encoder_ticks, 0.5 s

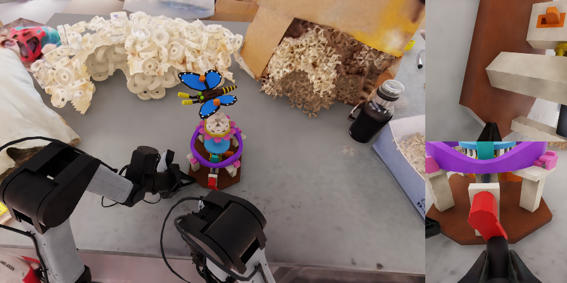R joints 54 120 15 82 52 18, 291 -58 34, 97 -1 -23, -1 -100 1, 16. L joints -17 109 36 32 36 -58, 350 20 19, 42 -74 -53, 18 -50 85, 0. Camera -48 -95 761, 60 7 -80, 12 -99 0
2663,3410,2223,2978,2645,2253,16,1852,3289,2460,2418,2455,1385,0

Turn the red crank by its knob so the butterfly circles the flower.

2692,3406,2262,2957,2611,2260,1,1852,3305,2450,2380,2434,1383,0
